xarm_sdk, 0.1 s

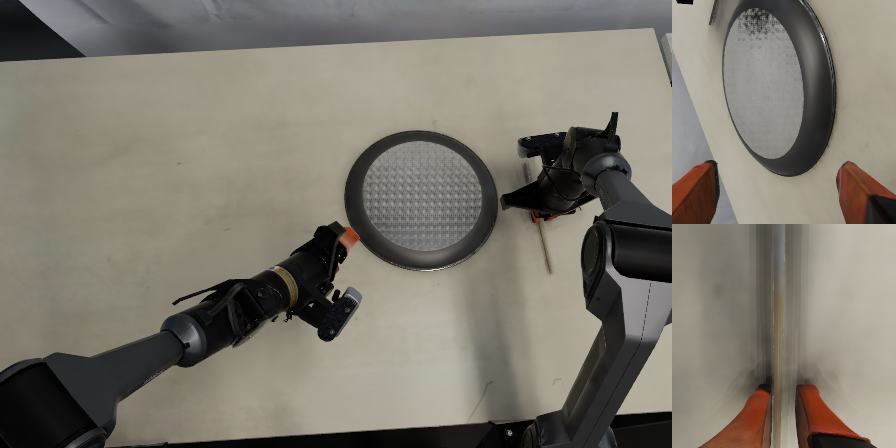R 380 -375 12, 0 -1 -100, 7 -100 1, 13. L 292 -35 121, 53 -59 -61, -40 46 -79, 60. Camera 1 -12 982, 36 -2 -93, -6 -100 0
right.set_servo_cartesian([379.6, -375.3, 12.3, 179.6, 0.2, 3.9])
right.set_gripper_position(109)
left.set_servo_cartesian([291.8, -34.7, 120.5, -127.5, 0.0, -138.4])
left.set_gripper_position(509)

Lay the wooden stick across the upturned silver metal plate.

right.set_servo_cartesian([376.7, -374.2, 9.3, 179.7, 1.2, 3.9])
right.set_gripper_position(0)
left.set_servo_cartesian([291.8, -34.7, 120.5, -127.5, 0.1, -138.3])
left.set_gripper_position(507)
